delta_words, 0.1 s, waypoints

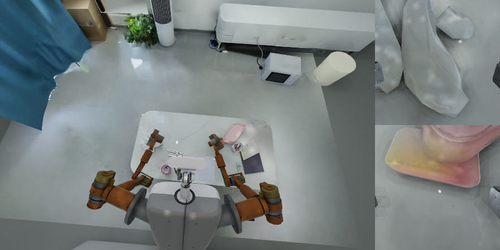R 333 1559 399, 47 83 31, 53 1 -85, 84. L -330 1502 392, -23 97 10, 43 0 90, 80. Camera 1591, 1 94 34, 100 -1 0

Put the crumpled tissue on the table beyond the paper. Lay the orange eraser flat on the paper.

R right 15 down 12 away 8 cw 3 close 1 L left 1 down 32 away 1 tipaway 0 close 1
